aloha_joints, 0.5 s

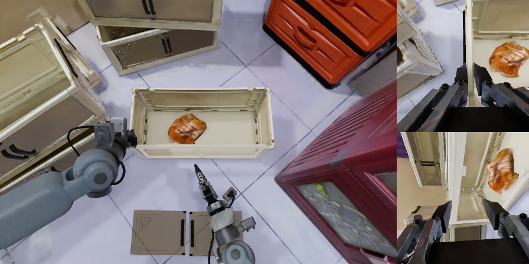R joints -69 57 -21 90 110 18 -19, 421 -21 206, 85 49 -20, -12 -18 -98, 52. L joints 25 -40 38 -101 -100 19 -58, 529 221 226, 55 6 -83, 10 -99 0, 11. Camera 323 -36 1016, 27 3 -96, 9 -100 0
[0.437, -0.706, 0.660, -1.764, -1.742, 0.338, -1.013, 0.11, -1.197, 1.004, -0.360, 1.562, 1.913, 0.315, -0.323, 0.52]

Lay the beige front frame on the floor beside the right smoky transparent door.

[0.449, -0.705, 0.667, -1.760, -1.742, 0.337, -1.009, 0.00, -1.150, 1.243, -0.266, 1.309, 1.959, 0.306, -0.576, 0.57]
